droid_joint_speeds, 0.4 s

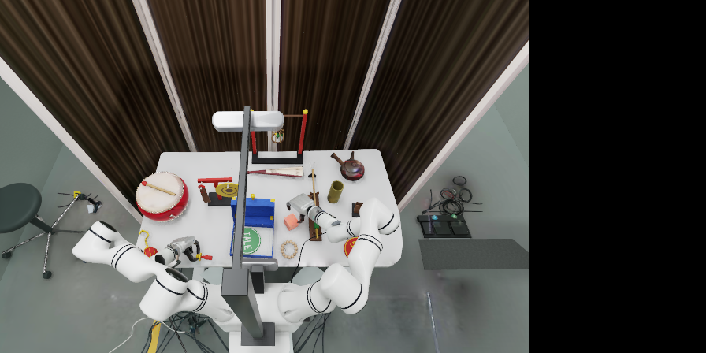R joints 58 -79 -3 -89 -54 41 -22, 409 -142 67, -22 34 -91, 85 53 0, 64, tips -13 87 129, -26 139 148, -23 74 84, -38 78 71, -54 82 61. L joints -36 -65 9 -117 36 45 20, 224 275 51, -35 -49 -80, 92 1 -40, 21, tips -6 95 113, 11 113 147, 15 79 82, 32 81 74, 49 84 68. Camera -158 -37 1309, 53 2 -85, 1 -100 -2

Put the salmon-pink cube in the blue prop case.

[-0.04, -0.15, -0.01, 0.09, 0.03, 0.06, -0.05, 0.32, 0.000, 0.000, 0.000, 0.000, 0.000, 0.000, 0.000, 0.000, 0.000, 0.000, 0.000, 0.000, 0.000, 0.000, 0.000, 0.00, 0.00, 0.00, 0.00, 0.00, 0.00, 0.00, 1.00, 0.000, 0.000, 0.000, 0.000, 0.000, 0.000, 0.000, 0.000, 0.000, 0.000, 0.000, 0.000, 0.000, 0.000, 0.000]
